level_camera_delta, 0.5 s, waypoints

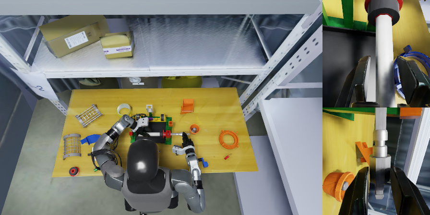R 154 994 342, -18 29 94, -10 -96 27, 22. L -47 1010 353, 77 60 -22, -8 -25 -96, 32. Camera 1116, 2 89 46, 100 -2 0

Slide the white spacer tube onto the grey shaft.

R500500500500500500478 L494502501499499501499
